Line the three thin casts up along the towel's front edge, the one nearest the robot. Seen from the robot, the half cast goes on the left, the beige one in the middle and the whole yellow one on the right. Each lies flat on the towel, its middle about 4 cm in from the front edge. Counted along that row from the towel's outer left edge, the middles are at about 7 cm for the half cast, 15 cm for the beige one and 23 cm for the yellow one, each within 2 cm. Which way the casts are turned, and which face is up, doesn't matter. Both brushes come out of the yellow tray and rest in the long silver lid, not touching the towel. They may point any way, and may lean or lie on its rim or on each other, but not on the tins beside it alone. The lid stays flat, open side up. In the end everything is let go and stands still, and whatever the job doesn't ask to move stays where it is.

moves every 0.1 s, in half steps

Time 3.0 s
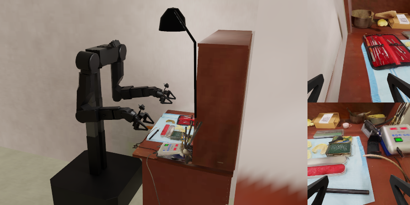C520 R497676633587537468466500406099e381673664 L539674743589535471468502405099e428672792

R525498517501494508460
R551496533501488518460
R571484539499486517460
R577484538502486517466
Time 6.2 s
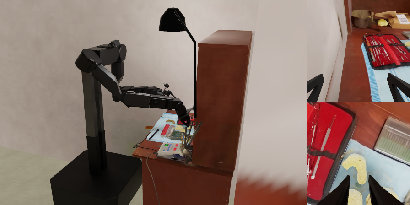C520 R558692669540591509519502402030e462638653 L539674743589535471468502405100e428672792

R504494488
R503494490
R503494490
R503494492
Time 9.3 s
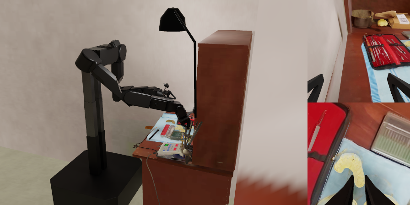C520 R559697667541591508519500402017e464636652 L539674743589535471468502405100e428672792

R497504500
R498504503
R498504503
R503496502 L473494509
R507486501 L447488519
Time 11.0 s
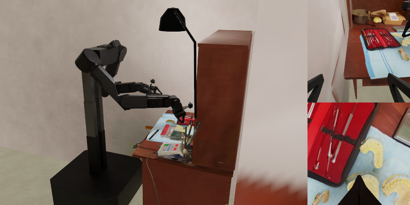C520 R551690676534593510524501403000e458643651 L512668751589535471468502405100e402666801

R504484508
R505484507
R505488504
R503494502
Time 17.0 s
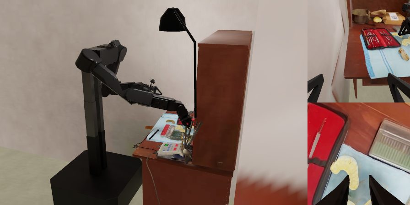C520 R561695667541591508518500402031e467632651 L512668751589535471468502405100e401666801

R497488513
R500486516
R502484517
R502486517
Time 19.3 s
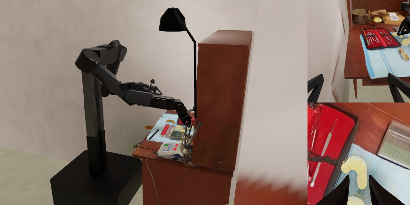C520 R560694670542590509519501402031e465634651 L512668751589535471468502405100e401666801

R497518485
R500514487
R503510492
R502508494
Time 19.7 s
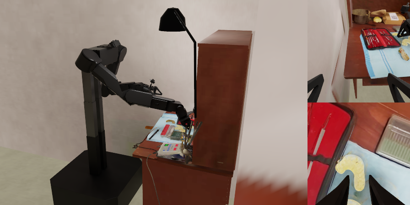C520 R560697669542590509518502402031e465634651 L512668751589535471468502405100e401666801

R498508493
R498506493
R501504493
R501504493
R498506493
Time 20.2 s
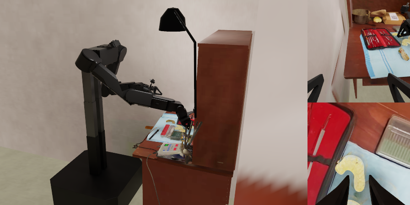C520 R560697669542590509518502402031e466633652 L512668751589535471468502405100e401666801

R498506493
R498504493
R498506493
R499504494
R498504493496500502469
R498506493496500502469
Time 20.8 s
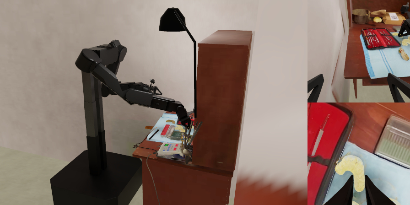C520 R560697668541591508518501402017e466633652 L512668751589535471468502405100e401666801

R498502496499500502482
R498504496499500502484
R498504496499500502484
R498504496499500502484
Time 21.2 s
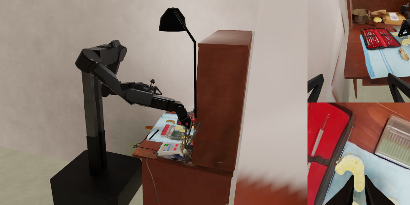C520 R561697668541591508518501402017e466632652 L512668751589535471468502405100e401666801

R498504496
hold
R498502496
R498502496
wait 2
R504492498
R508484496
R509466495
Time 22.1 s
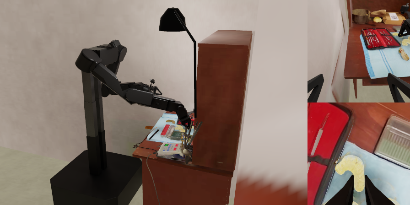C520 R560697668540592508518501402017e466632652 L512668751589535471468502405100e401666801

R510450497
R514430501
R519414502502500491490
R500432528503498490490
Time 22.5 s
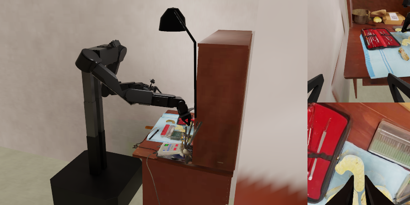C520 R560688667537593505518498402017e465633650 L512668751589535471468502405100e401666801

R478458554505494491490
R460484573506490492490
R457492570505492494490
R462480564502492491490e467536500
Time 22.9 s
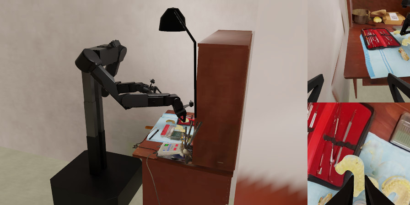C520 R552688678537592508520500402017e459642651 L512668751589535471468502405100e401666801

R466472562502490491490e474528497
R459476565502488494490
R457482568504492495490
R457484568502492494490
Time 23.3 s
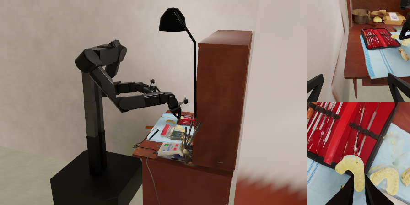C520 R545687687537592508524499403017e454647652 L512668751589535471468502405100e401666801

R456482572503490492490
R456478578505490494490e481518508
R457478580505490494490e488514508
R456476578505488494490
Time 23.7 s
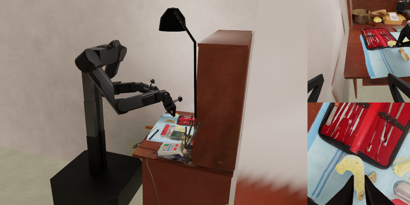C520 R536687699537592509528498404017e451651654 L512668751589535471468502405100e401666801

R453482572504490495490
R453486572504490495490
R455490579507490495490e490512515
R461492571507492495490e496506512
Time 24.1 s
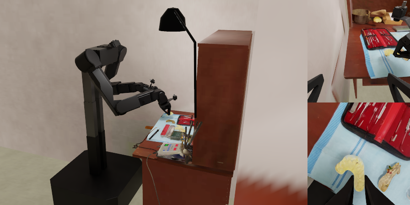C520 R527688710537592510531498405017e447654657 L512668751589535471468502405100e401666801

R466498560505490497490
R479496537505494497490
R487504526507496498490
R498506519505498497490e504496495
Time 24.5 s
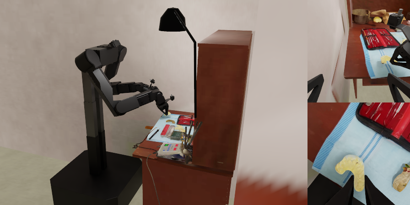C520 R524691714537592512534498406017e446655658 L512668751589535471468502405100e401666801

R498512516e508492493
R498514509
R505506497
R507500495
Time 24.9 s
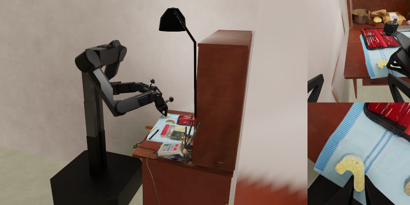C520 R522695717537592513535499406017e447655658 L512668751589535471468502405100e401666801

R504502498
R503504500e508490486
R500508500e508490486
R505502494
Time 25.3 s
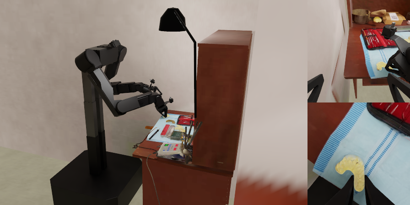C520 R522697718538592514535500406016e448654658 L512668751589535471468502405100e401666801

R506498489
R505496491
R505496491501500498514
R505496491501500498512
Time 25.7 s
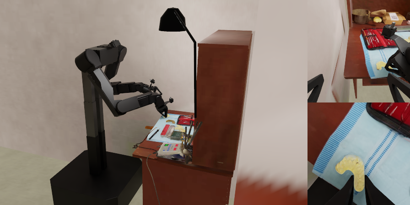C520 R523697718538591514535500406017e448654658 L512668751589535471468502405100e401666801

R503496490500500500511
R500496497
R501496498
R501496498
R501496498
R501496498
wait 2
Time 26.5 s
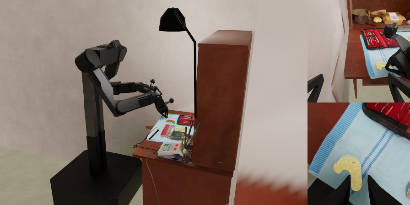C520 R523697716538591514535499406027e448654657 L512668751589535471468502405100e401666801

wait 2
R502480504
R504462508
R508434512
R509414515504498495500
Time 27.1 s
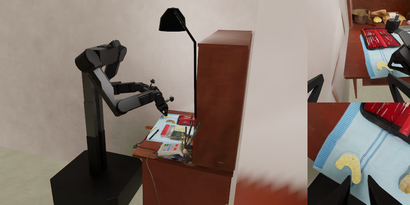C520 R522691716535593512534499406027e450652655 L512668751589535471468502405100e401666801

R524436489502492497500
R537466460501488498500e530456452
R542490431496492502500e528450443
R543502417490490503540
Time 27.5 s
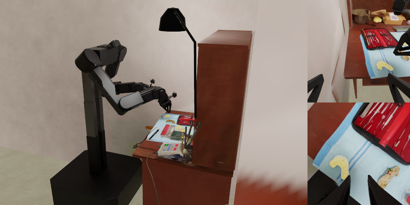C520 R528684708534593516543500410034e455644647 L512668751589535471468502405100e401666801

R538508433495488506540
R537504437497490508537
R543500430495492506517
R546500426496492505507
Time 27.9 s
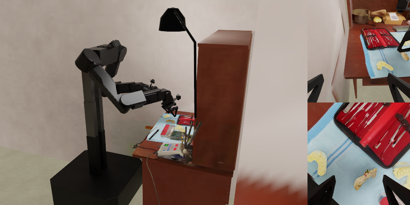C520 R534684697528595517553499415076e458637641 L512668751589535471468502405100e401666801

R542502428496494505500
R540504427495494506500
R540502427497490508500e530446485
R540502430497492508500e532444492
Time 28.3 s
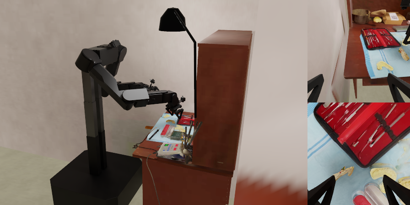C520 R541684685523596518561501421077e462628637 L512668751589535471468502405100e401666801

R527504447493500505500
R516522464496500505500
R512530479499494504500
R517530472498498506500
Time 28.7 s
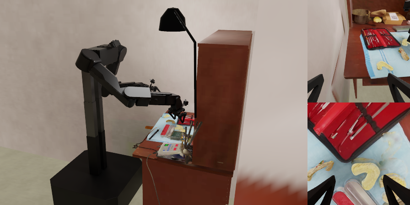C520 R544687675520597516563500422077e465623636 L512668751589535471468502405100e401666801

R520516485498498503500
R517512498
R511512506499496502500
R507514508
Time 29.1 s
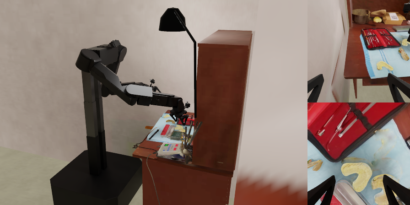C520 R546690672518597516564501423077e467621638 L512668751589535471468502405100e401666801

R505514509
R503516515
R504518518
R501518518
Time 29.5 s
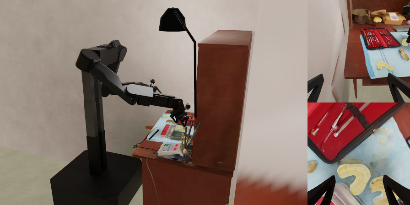C520 R547692671519597516564501423077e468620639 L512668751589535471468502405100e401666801

R501512518
R499508517
R499506517
R501506518
R501506518
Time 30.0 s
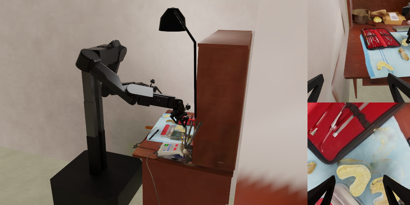C520 R547692671518597516564500423077e468620640 L512668751589535471468502405100e401666801

R501506518
R499504517
R498504509
hold
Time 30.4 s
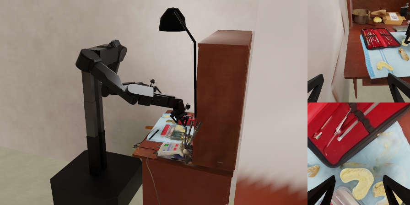C520 R547692673518597516564500424077e469621641 L512668751589535471468502405100e401666801

hold
R496504502
R490508503
R488514506
R487520507
R486522502
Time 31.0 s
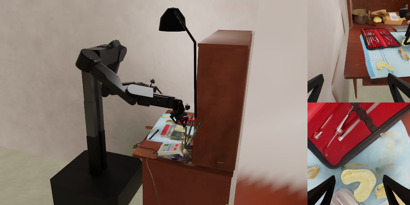C520 R546694674519597516564500424077e468621641 L512668751589535471468502405100e401666801

R492520501
R494522498
R495524496
R494518501
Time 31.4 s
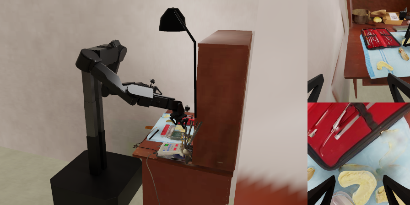C520 R546696673519597516565500424077e469622642 L512668751589535471468502405100e401666801

R495510503
R495506503502498501460
R495506503502498501460
R496506502502500501460
